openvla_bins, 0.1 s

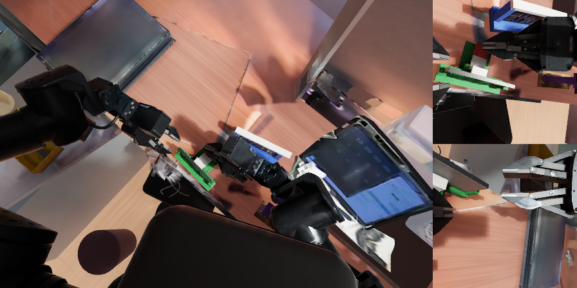R -13 16 790, -70 -30 65, 51 -84 17, 0. L -114 -2 758, 51 46 72, -51 84 -17, 27. Camera 853, 0 -20 -98

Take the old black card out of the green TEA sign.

128 128 128 128 128 128 0 136 136 126 133 123 145 67
